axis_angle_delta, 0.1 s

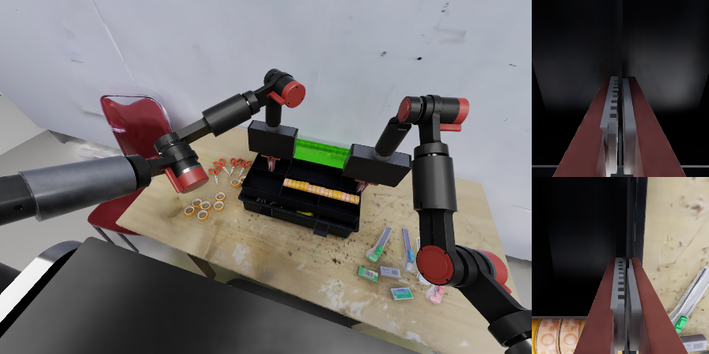R 555 -133 120, 8 0 -100, -1 -100 0, 2. L 569 153 109, -7 0 -100, -1 -100 0, 2. Base. Head 18 52. Camera 106 18 660, 59 20 -78, 30 -95 -1

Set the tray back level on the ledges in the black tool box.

right position: 0.0 0.0 -0.3; rotation: 0.23 -0.97 0.04 0.8; gripper: 0.0
left position: 0.0 0.0 -0.3; rotation: 0.20 -0.98 0.04 0.8; gripper: 0.0
base: 0.0 0.0 0.0
head: 0.0 -0.1
